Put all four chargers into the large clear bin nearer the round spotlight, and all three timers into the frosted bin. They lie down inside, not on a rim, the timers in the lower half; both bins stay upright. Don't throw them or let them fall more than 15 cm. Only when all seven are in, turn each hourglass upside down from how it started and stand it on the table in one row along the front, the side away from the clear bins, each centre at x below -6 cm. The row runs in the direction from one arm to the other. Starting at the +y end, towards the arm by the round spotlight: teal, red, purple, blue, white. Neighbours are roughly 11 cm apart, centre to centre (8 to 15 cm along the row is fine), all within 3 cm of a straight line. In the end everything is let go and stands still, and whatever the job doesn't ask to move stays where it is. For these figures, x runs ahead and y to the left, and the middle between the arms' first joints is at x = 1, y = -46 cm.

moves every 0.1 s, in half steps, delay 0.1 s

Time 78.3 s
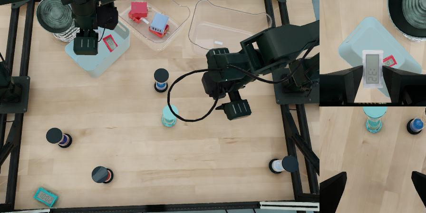C574 R537685312467594491475500597079 L449689359491600500498500600033

hold
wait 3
L499512502
L497524501
L497532501
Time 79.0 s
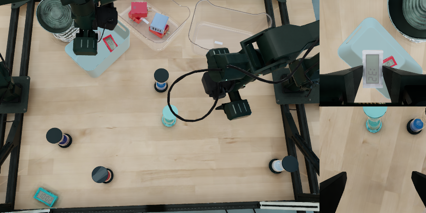C574 R537685312467594491475500597079 L449690359491600500498500600033

L500530500
L500530500
L500530500
L500530500
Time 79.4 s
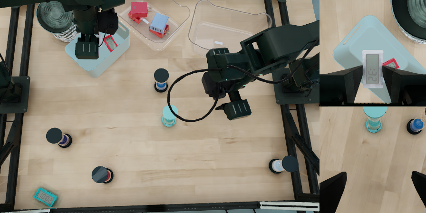C574 R537685312467594491475500597079 L449696359491600500498500600033

L498526499
L498526499
L499528502
L499530502
